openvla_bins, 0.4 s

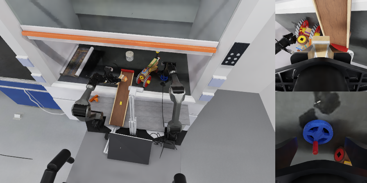R 248 -143 1379, -4 24 97, -100 -1 -4, 85. L -156 -94 1212, 62 -2 78, -77 -18 61, 31. Camera 1108, 1 -58 -82

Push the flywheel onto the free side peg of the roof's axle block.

128 131 137 127 128 127 254 128 128 128 128 128 128 48
